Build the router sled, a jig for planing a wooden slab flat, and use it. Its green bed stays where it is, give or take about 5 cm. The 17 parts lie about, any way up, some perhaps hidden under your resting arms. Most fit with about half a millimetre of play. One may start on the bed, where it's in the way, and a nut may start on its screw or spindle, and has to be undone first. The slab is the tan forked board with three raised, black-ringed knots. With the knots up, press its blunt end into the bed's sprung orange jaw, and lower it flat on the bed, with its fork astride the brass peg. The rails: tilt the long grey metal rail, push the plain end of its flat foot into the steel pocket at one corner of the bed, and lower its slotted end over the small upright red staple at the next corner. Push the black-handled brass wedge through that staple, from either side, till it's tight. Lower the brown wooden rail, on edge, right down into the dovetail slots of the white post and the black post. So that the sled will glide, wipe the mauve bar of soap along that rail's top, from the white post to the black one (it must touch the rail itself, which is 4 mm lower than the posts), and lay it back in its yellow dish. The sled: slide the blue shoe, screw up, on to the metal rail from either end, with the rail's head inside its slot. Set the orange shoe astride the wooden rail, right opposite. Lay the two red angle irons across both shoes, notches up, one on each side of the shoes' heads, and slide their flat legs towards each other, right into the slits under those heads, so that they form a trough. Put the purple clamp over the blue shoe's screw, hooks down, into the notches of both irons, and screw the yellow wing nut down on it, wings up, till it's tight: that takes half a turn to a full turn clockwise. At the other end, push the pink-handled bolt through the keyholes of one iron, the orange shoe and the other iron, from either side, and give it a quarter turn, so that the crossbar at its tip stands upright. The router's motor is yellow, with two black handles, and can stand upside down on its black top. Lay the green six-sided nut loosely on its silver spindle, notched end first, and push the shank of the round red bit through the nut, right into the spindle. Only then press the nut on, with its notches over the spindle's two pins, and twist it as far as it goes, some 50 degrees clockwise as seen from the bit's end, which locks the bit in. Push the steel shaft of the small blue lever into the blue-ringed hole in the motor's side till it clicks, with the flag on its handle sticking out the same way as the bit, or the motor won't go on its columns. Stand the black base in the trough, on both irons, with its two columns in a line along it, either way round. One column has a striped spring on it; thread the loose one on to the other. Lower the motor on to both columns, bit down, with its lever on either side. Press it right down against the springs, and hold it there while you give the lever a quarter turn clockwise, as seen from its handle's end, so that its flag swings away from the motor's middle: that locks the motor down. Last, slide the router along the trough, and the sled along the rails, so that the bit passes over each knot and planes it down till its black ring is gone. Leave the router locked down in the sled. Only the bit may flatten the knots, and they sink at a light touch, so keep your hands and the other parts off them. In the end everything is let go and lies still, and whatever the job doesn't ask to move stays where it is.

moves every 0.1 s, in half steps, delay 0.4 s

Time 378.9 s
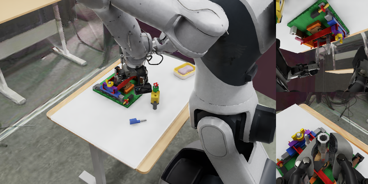C539 R479672527405526485485500599018e578594570 L492671475489593535404499471108e473546416

R500510500
R500510500
R500510500
R501510498
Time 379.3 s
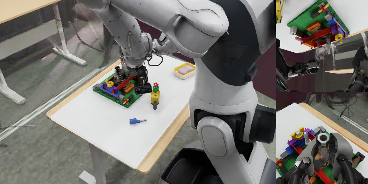C539 R479674527405526485485500599018e578595570 L492671475489593535404499471108e473546416

R501510498
R500506500
hold
hold
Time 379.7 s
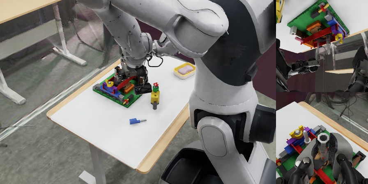C539 R479675527405526485485500599018e578596569 L492671475489593535404499471108e473546416

hold
R501514498
R501528498
R501538498
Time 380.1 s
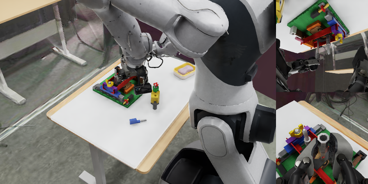C539 R479677527405526485485500599018e577597569 L492671475489593535404499471108e473546416

R500538500
R500538500
R499536498
R499534498
R499528498
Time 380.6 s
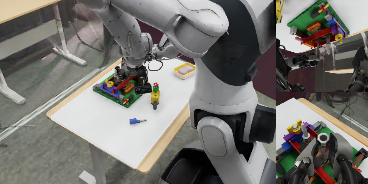C539 R479682527405526485485500599018e576601567 L492671475489593535404499471108e473546416

R501524498
R501514498e507514496
R501512498e509514498
R499512502
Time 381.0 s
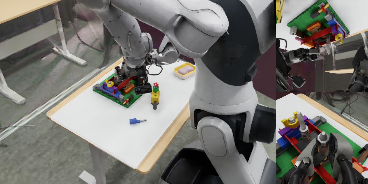C539 R479689527405526485484500599018e575606565 L492671475489593535404499471108e473546416

R499514504
R498514501
R500514500
R500510500
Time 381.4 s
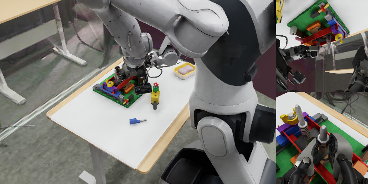C539 R479692527405526485484500599018e575609563 L492671475489593535404499471108e473546416

R500504500
hold
hold
hold
